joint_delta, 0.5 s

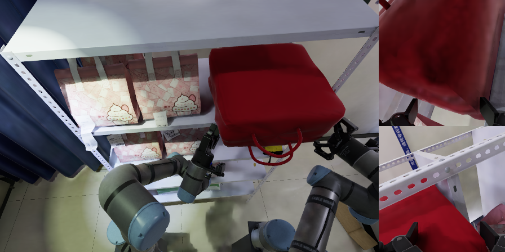R joints -123 -56 -128 -23 149 91, 322 -428 1468, 86 46 -24, -39 27 -88, 88. L joints -131 -104 -125 87 99 96, 330 -70 1468, 70 -39 59, 51 -30 -81, 88. Camera -114 -5 2126, 55 5 -83, 3 -100 -4

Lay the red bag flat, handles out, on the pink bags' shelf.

R499494495513511496500 L501495499501494499500
